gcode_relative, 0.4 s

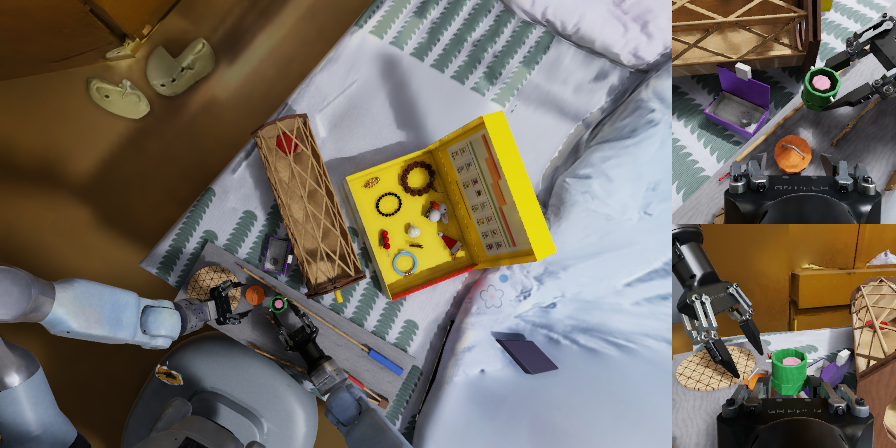R 385 17 100, 39 86 -34, 91 -41 0, 41. L 360 100 85, 34 -37 -86, -74 -67 -1, 64. Camera 570 -40 1460, 5 3 -100, 49 -87 0

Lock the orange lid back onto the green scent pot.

T1 G91 G1 X0.0 Y0.0 Z0.0 A0.0 B0.0 C0.0 S0.0
T2 G91 G1 X4.2 Y-5.3 Z-21.0 A-0.1 B0.0 C0.5 S65.7
